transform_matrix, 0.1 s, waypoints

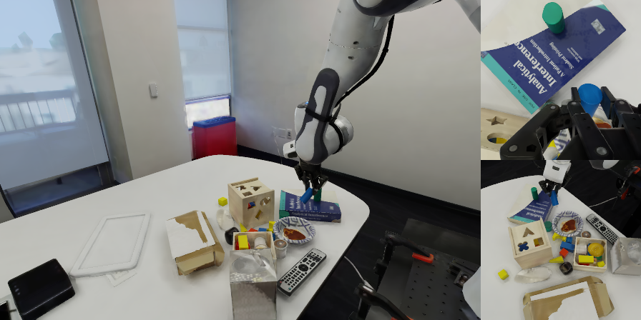R 499 -292 152, 2 -26 -97, -97 24 -9, 29. Camera 155 518 612, 60 -71 -37, -77 -63 -4
matrix: -0.251 -0.968 0.023 0.499 -0.936 0.237 -0.259 -0.292 0.245 -0.086 -0.966 0.152; gripper: 0.029

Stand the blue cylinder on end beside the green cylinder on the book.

matrix: -0.142 -0.989 -0.035 0.502 -0.878 0.143 -0.457 -0.311 0.457 -0.034 -0.889 0.158; gripper: 0.000
